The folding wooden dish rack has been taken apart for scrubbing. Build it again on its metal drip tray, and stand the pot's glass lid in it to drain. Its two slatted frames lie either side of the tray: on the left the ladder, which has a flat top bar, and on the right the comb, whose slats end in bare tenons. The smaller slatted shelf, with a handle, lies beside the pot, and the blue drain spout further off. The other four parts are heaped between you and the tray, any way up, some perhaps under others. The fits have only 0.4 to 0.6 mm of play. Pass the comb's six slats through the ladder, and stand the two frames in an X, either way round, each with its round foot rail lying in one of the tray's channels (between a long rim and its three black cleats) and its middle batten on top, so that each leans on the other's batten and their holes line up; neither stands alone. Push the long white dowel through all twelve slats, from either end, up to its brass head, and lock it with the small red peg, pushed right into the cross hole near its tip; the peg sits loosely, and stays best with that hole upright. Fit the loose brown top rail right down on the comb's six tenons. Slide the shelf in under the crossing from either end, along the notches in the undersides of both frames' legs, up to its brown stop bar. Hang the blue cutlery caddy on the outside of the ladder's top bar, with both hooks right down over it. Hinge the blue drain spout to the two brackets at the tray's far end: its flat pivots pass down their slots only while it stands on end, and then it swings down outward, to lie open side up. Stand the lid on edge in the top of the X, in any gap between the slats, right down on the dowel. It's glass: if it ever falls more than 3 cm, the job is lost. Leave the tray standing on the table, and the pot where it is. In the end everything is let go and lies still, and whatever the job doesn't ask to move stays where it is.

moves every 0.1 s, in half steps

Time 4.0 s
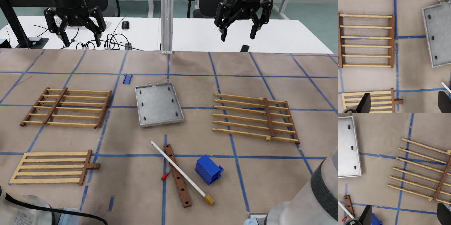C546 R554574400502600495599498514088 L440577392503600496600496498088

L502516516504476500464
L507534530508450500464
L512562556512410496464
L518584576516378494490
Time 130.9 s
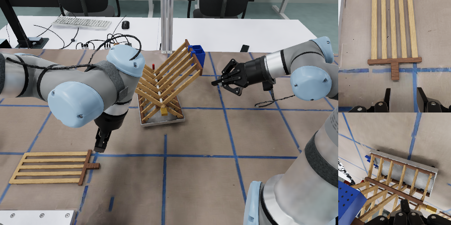C546 R541612396422558525505545411000 L451630341462592500501501600038

R501516468432478510500 L491586472502494502500
R499518472434478510500 L493552482
R491522476440480510500 L496528490
R483526480446482508500 L498514494
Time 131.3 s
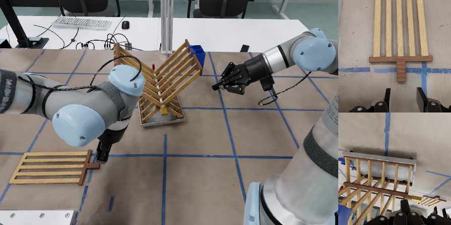C546 R541614393419559505511523403000 L450638338461592500499500600038

R458540487454484507500 L498508496
R434554494458486505500 L498506498
R396574505470490505500 L500504498
R364590512480494503500
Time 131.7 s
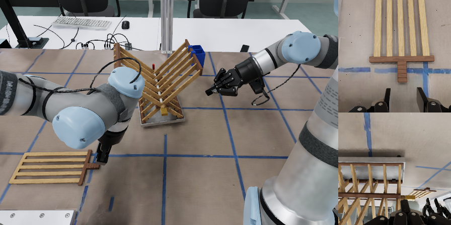C546 R534620392418555488517503401000 L450639338461592500499500600038

R352594516488496500500
R350594516
R366584508
R384574499
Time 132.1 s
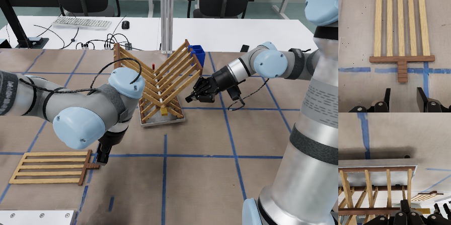C546 R517631395418555485518500402000 L450639338461592500499500600038

R404562493
R422552486
R445536482
R465524477
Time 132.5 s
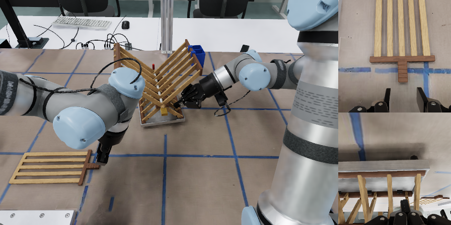C546 R508637394418555485518500402000 L450639338461592500499500600038

R481514481
R490508486
R494506490
R496504494
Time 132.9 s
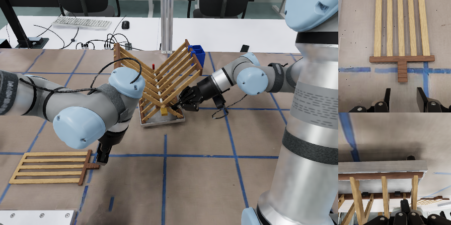C546 R506638392418555485518500402000 L450639338461592500499500600038

R496502496
R498502496
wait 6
L490520500
L480542501
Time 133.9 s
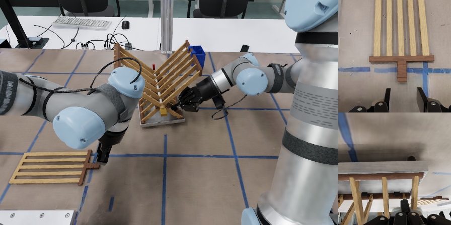C546 R506638391418555484518499402000 L450639338461592500499499600038

L472556501
L468562501
L472558501
L474552501
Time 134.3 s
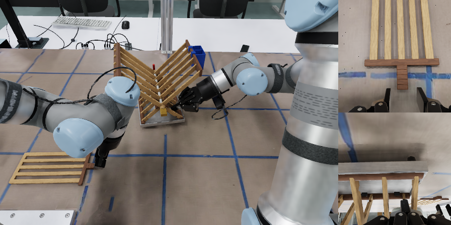C546 R506638391418555484518499402000 L446646338461592500499499600038

L478544499
L480540499
L486530498
L490520498
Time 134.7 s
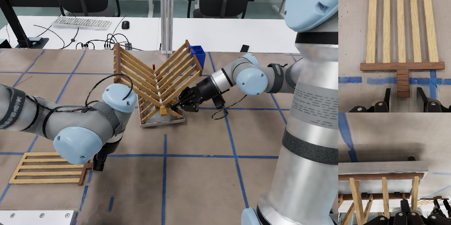C546 R506638391418555484518499402000 L444651339461592500499499600038

L494512498
L496506498
L498504498
hold
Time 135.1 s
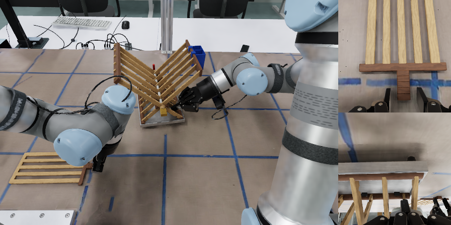C546 R506638391418555484518499402000 L444652338461592500499500600038

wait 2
L500502500
L500504500
L500506500
L500506500
L500506500
L500506502
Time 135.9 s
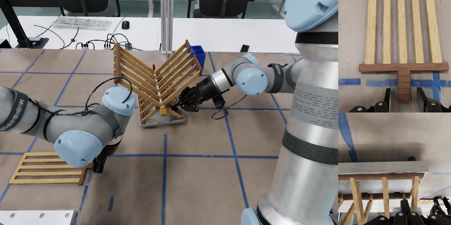C546 R506638391418555484518499402000 L443653338461592500499500600038

L500504502
hold
hold
L500498500
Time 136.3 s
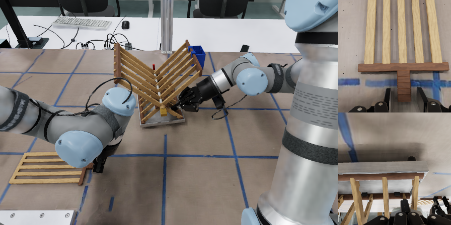C546 R506638391418555484518499402000 L443653338461592500499500600038

L500494500
L500494500
L500496500
L500496500500500500462
L502498502500500500462
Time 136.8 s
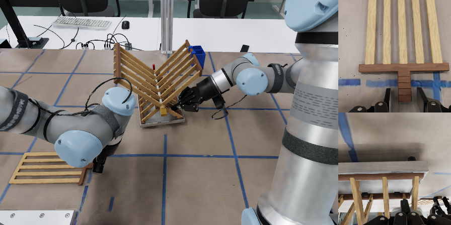C546 R506638391418555484518499402000 L443653338461592499499500600038

L502498502500500500462
hold
L502498500500500500473
L500500500500500500482
